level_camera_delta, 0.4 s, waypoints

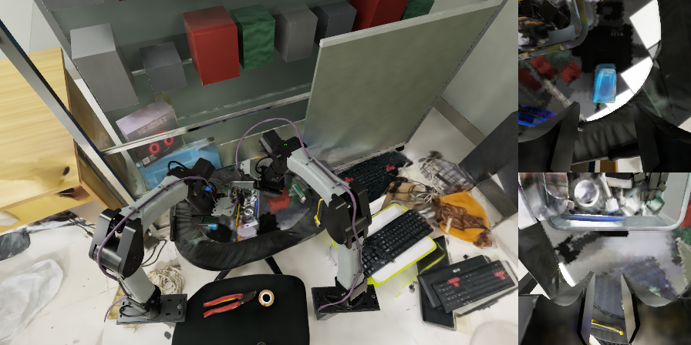R 46 856 488, -40 91 -5, 1 6 100, 28. L -166 900 416, 36 93 -7, -22 1 -97, 56. Camera 1383, 1 83 56, 100 -1 0

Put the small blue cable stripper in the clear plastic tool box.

R541503533506555501505 L500505500499500501499
